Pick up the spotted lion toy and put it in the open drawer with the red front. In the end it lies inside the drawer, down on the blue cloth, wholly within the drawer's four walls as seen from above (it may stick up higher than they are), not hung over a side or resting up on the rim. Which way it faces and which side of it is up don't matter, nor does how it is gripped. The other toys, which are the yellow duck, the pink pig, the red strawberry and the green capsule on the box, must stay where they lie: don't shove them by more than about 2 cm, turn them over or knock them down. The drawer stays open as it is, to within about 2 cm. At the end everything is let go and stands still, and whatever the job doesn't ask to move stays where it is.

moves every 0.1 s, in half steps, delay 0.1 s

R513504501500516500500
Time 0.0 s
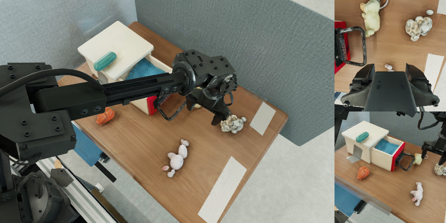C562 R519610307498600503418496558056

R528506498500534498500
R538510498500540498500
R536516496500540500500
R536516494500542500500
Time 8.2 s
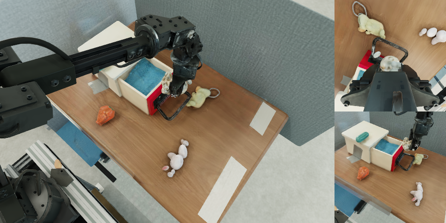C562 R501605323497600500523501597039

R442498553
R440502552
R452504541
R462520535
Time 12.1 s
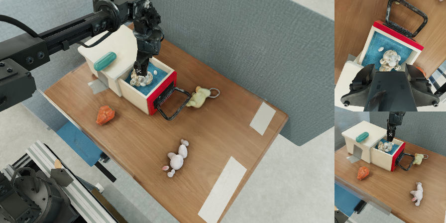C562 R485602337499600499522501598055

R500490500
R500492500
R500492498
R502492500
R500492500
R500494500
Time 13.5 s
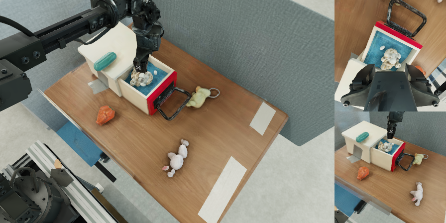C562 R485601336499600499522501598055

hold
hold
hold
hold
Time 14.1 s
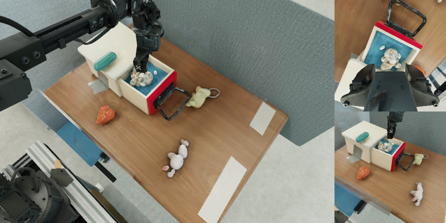C562 R485601336499600499522501598055

done
